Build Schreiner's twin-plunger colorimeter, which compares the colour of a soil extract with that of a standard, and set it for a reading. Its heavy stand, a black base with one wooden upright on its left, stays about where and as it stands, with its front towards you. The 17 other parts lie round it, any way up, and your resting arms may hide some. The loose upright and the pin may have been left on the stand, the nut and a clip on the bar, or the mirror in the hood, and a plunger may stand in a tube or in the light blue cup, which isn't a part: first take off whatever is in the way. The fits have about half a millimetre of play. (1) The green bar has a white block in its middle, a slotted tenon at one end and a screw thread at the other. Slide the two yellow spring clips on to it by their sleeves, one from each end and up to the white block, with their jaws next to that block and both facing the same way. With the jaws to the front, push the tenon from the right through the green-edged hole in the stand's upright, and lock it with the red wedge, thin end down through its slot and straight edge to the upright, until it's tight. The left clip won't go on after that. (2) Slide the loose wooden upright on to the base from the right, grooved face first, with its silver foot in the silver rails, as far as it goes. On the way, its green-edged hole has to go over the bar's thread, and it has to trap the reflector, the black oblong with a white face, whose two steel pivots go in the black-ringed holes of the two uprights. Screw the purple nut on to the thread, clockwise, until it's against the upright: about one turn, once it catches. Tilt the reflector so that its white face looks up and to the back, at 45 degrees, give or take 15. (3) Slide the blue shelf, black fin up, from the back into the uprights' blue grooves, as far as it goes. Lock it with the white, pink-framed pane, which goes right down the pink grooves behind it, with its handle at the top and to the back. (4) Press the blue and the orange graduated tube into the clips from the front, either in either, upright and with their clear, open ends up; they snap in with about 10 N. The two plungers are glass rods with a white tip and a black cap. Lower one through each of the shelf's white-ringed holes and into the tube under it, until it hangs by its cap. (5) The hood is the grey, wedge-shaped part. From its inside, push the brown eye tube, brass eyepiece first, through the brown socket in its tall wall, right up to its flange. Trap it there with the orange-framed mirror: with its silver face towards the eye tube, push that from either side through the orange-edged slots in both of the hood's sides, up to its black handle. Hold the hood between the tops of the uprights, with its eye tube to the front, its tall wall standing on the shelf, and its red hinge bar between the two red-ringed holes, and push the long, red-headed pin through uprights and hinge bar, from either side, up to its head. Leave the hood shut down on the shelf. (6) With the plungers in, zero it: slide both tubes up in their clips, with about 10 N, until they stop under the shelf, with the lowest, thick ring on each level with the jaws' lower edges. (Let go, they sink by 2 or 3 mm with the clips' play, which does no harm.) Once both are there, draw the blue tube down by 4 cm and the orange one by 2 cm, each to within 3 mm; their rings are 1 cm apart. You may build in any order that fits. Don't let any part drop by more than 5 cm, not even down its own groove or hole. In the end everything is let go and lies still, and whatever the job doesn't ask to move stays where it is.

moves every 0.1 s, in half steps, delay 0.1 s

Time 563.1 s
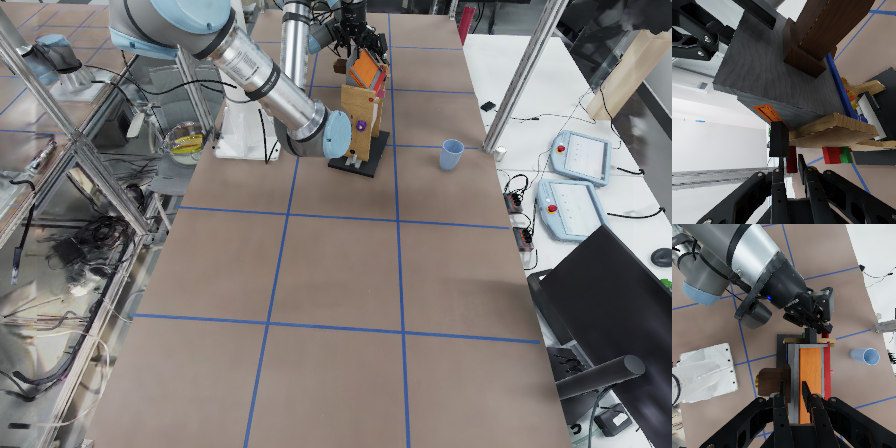C555 R517652528506600507595497470029 L548672546556543429453587516031

hold
hold
hold
hold
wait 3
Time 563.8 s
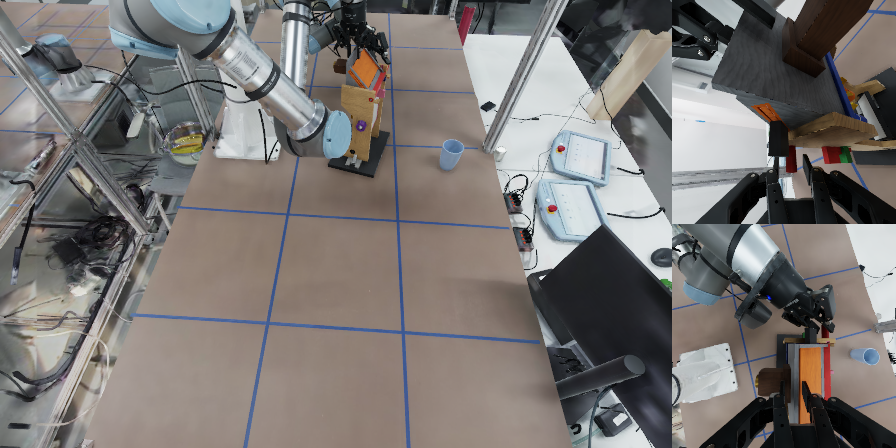C555 R517652528506600507595497470029 L548673546556543429453587516038

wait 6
R499484498 L492490512
R499468496 L481484523
R496440495 L465470544501500497500
R494416491502502499500 L452462559503500497500
R489412478505512502500 L440468577516506481500
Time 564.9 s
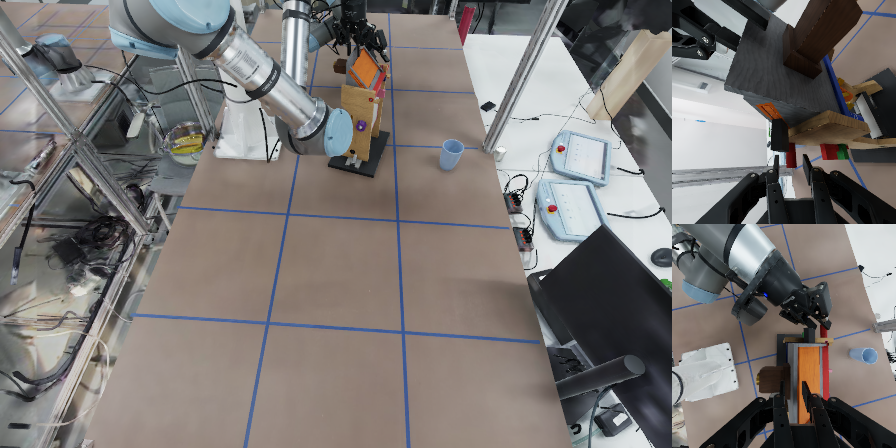C555 R517649527505600506595497470029 L546671549556543429453587516038

R485414463508520503500 L431478593529514465500
R476442428512536508500 L426498597543522446500
R469468398515550511500 L424516596555528431500
R459502368518562514500 L420530576564532421500
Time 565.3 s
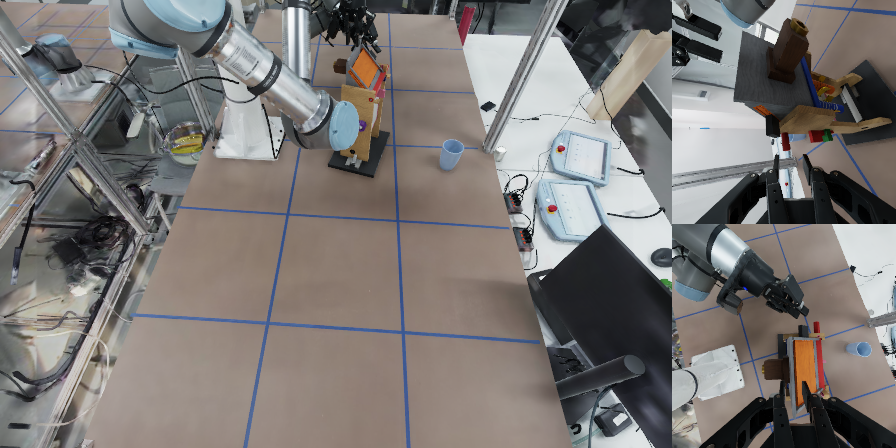C555 R515639523505599509593499463029 L539668559558543431466590527038

R455528346521570515500 L417540558570534415500
R450548335522574517500 L416544526573536411500
R448558329524576518500 L412548500574536409500
R447562327524578518500 L408546469572536410500
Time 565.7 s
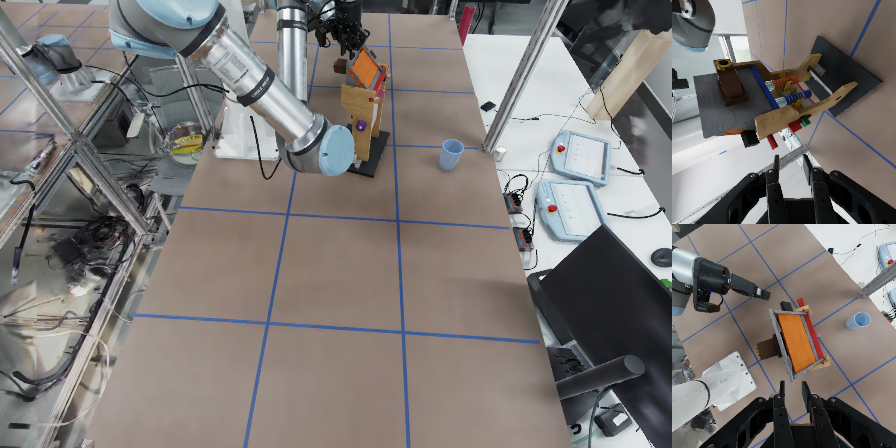C555 R511642506502599516579508439029 L530672567564541435502584554038

R446564328524580518500 L407544444571534412500
R446564328524582518500 L405544417568532415500
R446562330525582520500 L405540395565532419500
R446558330525582520500 L410538374563530424500
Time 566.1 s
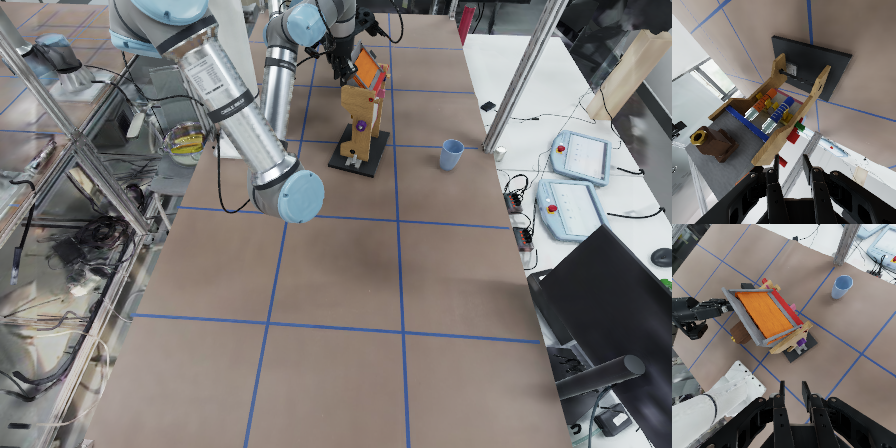C555 R505650485502597526554521418029 L519678561568535436539557573038

R447556332525582520500 L414536362560528427500
R446552330525582520500 L431534357554526434500
R444550331524580518500 L447532360548522441500
R445546332524576518500 L481530374538518455500
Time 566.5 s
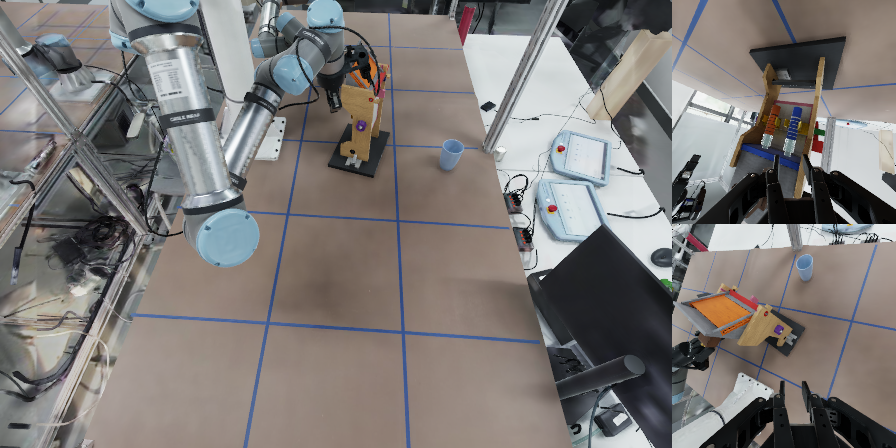C555 R499657465504594535521533408029 L509682545571529436560522577038

R446542334522572517500 L508530389527514466500
R451536347518562514500 L526526413517508478500
R456534360516552513500 L538522432510504487500
R463526388512538508500 L532514455506502493500
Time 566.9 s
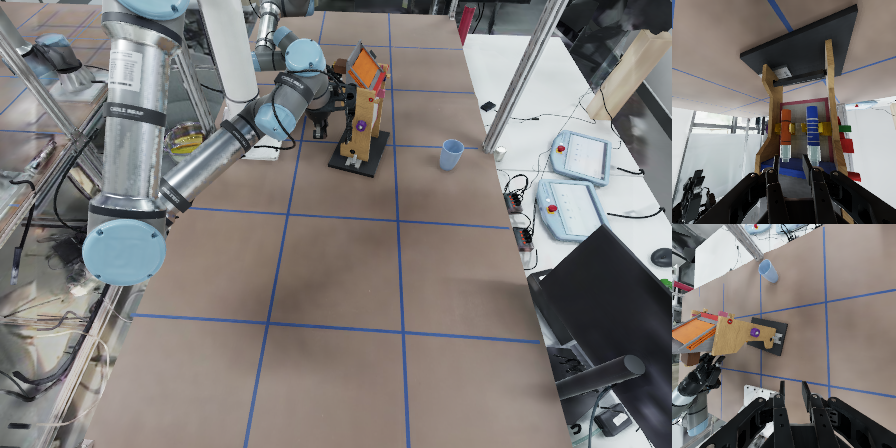C555 R493663446509591541490542410029 L509686532571527435567502574038

R469522411509528507500 L521508472
R479514442506518504500 L513504484
R488510464503510503500 L505502491
R493506481501506502500 L503502497
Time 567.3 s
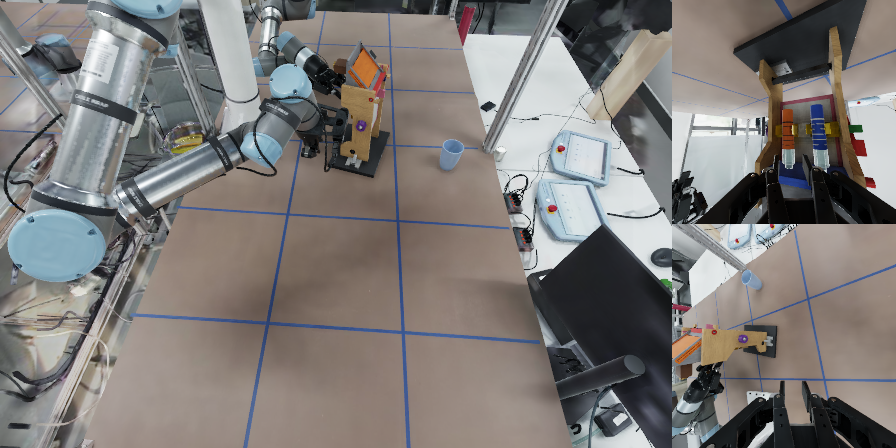C555 R490665434512589544477545414029 L512687527571526435567500574038

R496504491
R498502494
R499502496
hold
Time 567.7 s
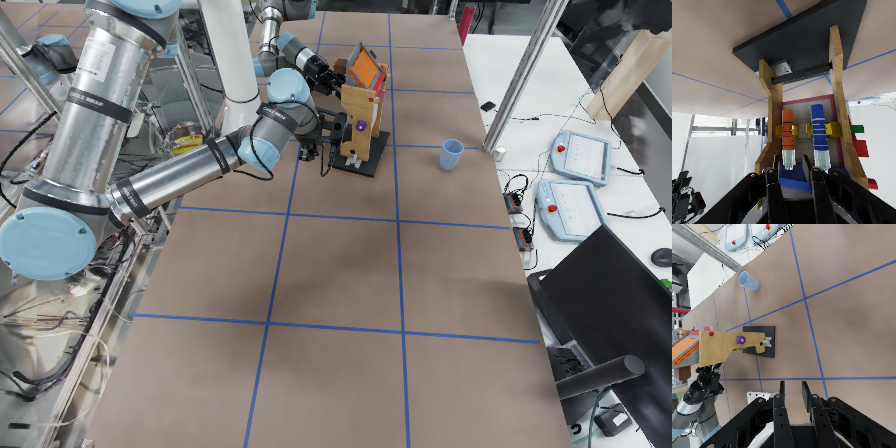C555 R489666433512589544475545414029 L512687527571526435567499574038

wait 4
L509502490
L521506481
L539514463
L557520448
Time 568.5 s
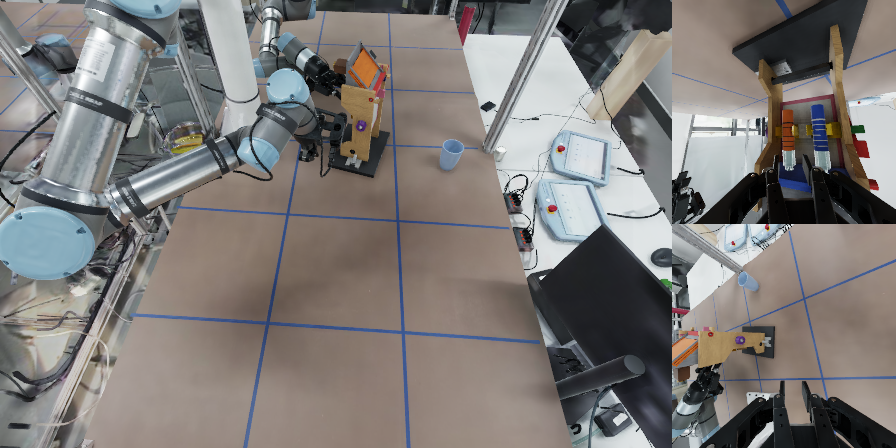C555 R489666432512589543475545414029 L513688526571526435567499574038

L562522444
L562522444
L554518451
L546514458
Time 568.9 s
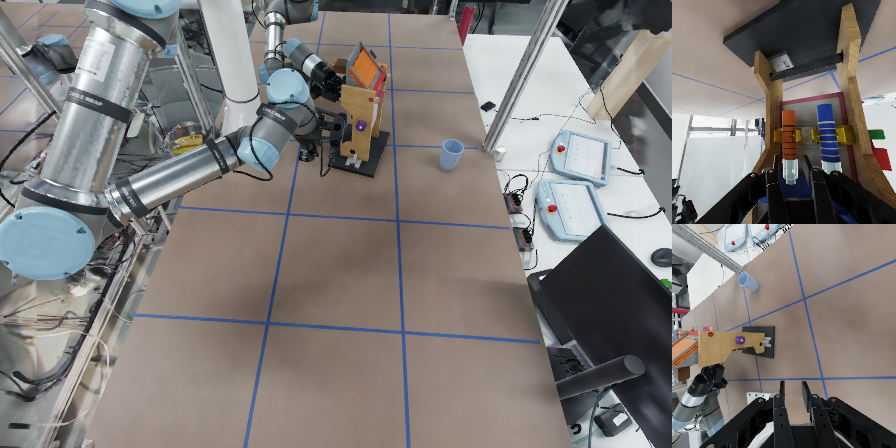C555 R489666432512589543475545414029 L520690520571526435567499574038

L532510472
L521506481
L513502489
L509500494
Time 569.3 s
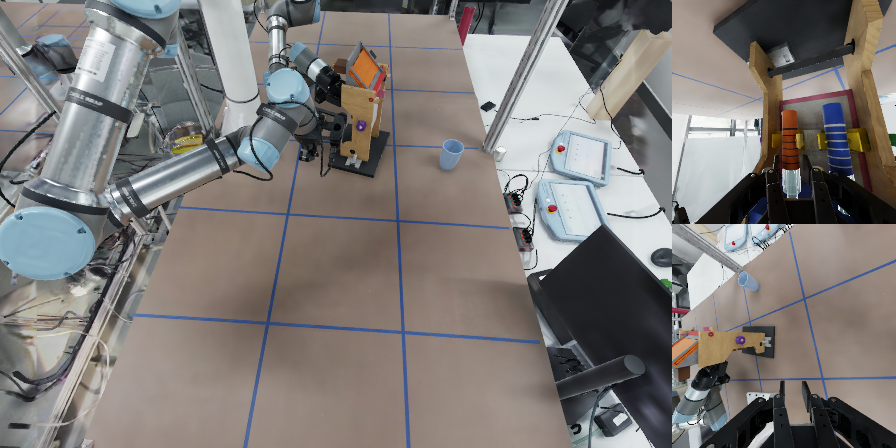C555 R489666432512589544475545414029 L524692517571526435567499574038

L505500496
L504500499
hold
hold
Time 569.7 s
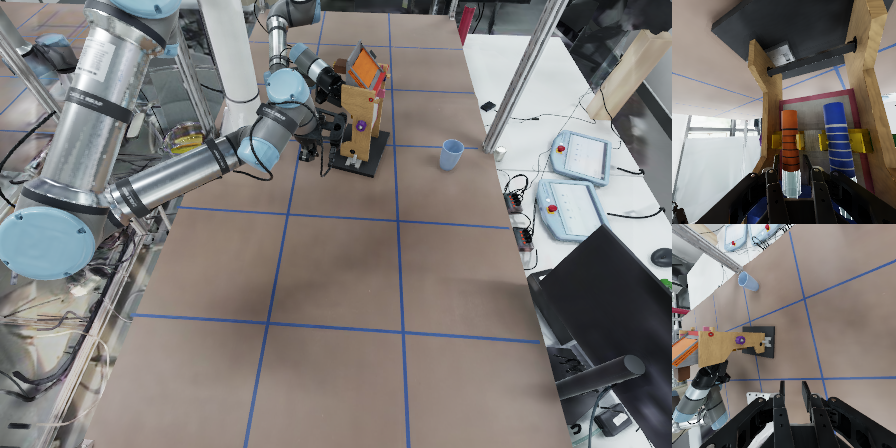C555 R489666432512589543475545414029 L524692516571526435567499574038

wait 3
L500500500498500501462
L500500500498500501462
L500500500498500501462
hold
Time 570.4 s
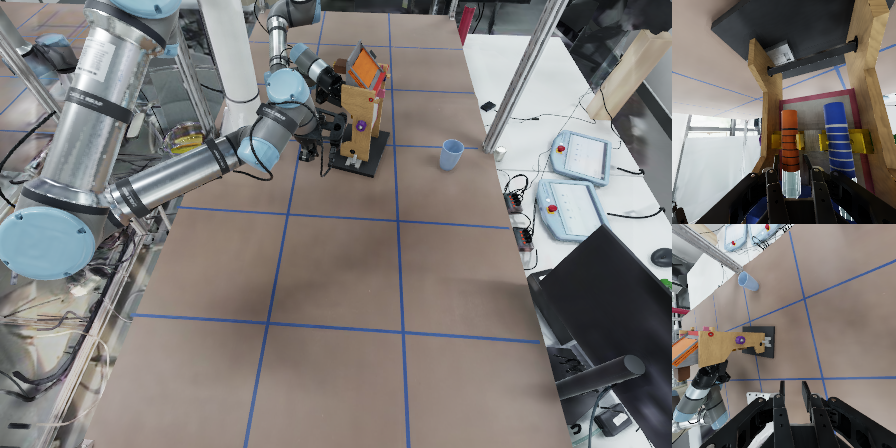C555 R489666432512589543475545414029 L525692516571526435567500574032

L500500500500500500473
L500500500500500500473
L500500500500500500473
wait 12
L500494500
L500490500
L500488500
L500486500
L500486500
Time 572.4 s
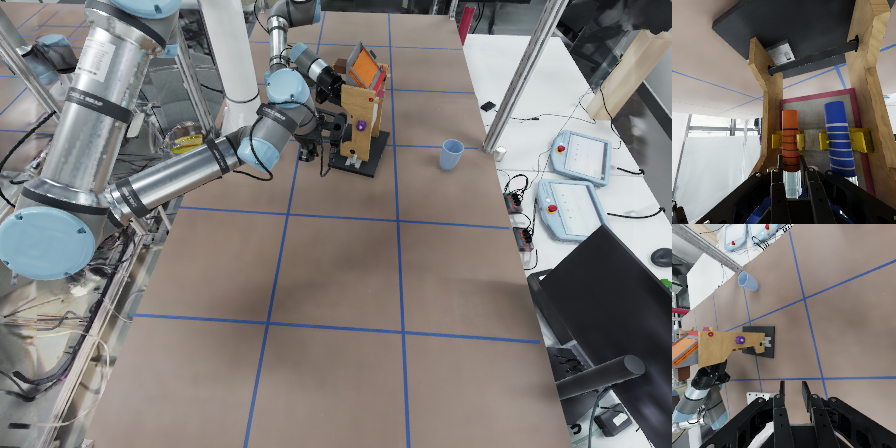C555 R489666432512589543475545414029 L525691516571526435567500574027

L500486500
L500488500
L500488500
L498490501
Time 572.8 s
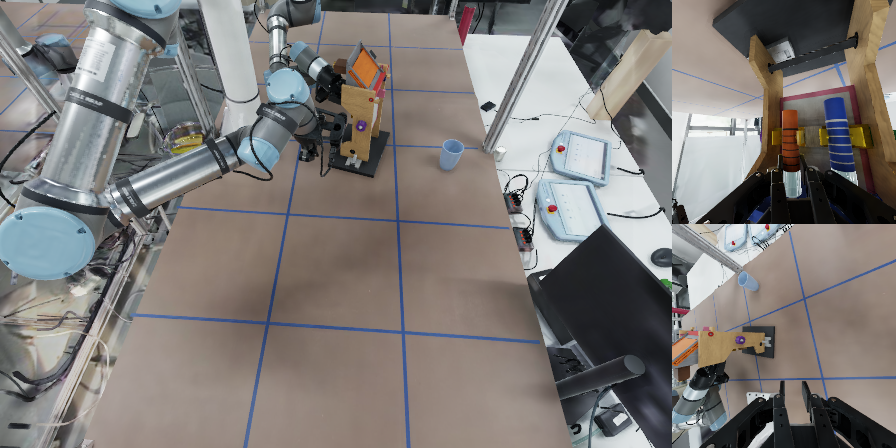C555 R489666432512589543475545414029 L525690516571526435567500574027

L498492501
L498492501
L500494500
L500494500
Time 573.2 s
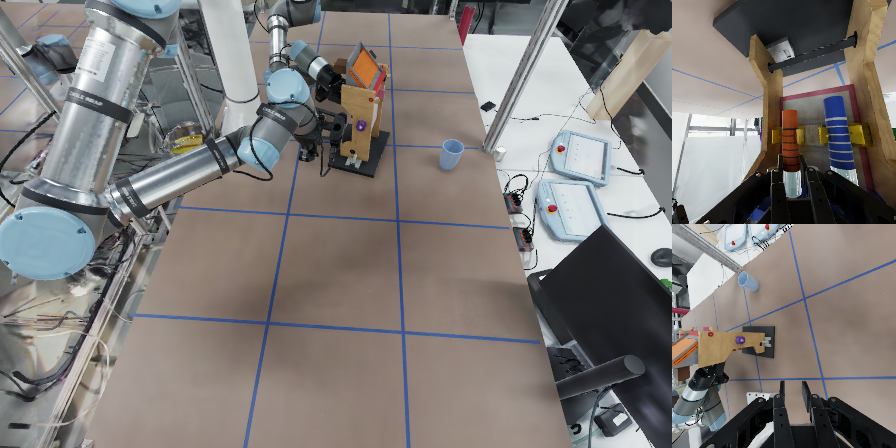C555 R489666432512589543475545414029 L524690516571527435567500574027

L500494500
L500494500
L500500500
hold
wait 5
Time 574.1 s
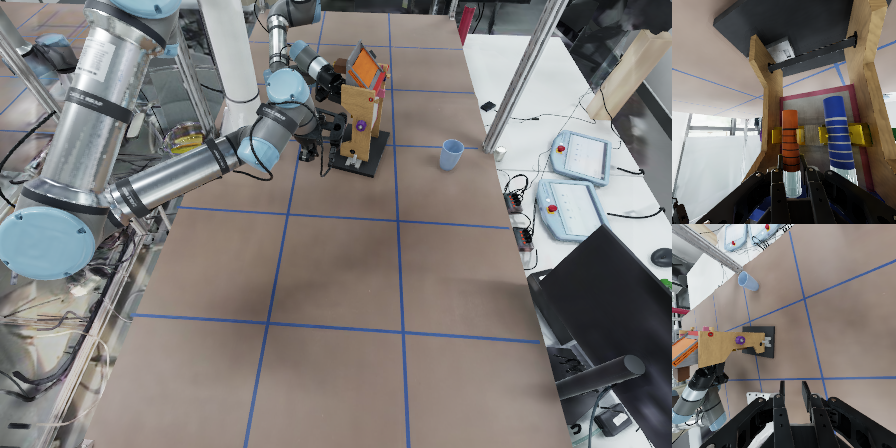C555 R489666432512589543475545414029 L524689516571526435568500574027

L500500500500500500514
L500500500500500500509
L500500500500500500509
L500500500500500500509
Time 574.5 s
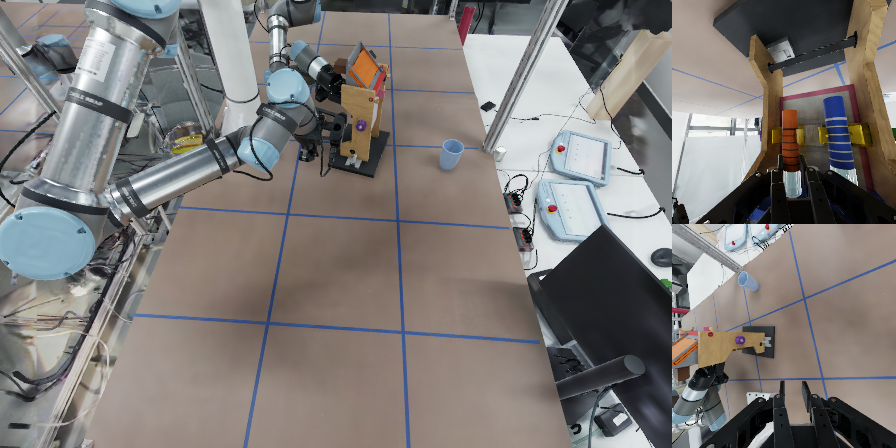C555 R489666432512589543475545414029 L524689516571526435568500574029

L500502500502500499505
L500504500
L500504500
hold
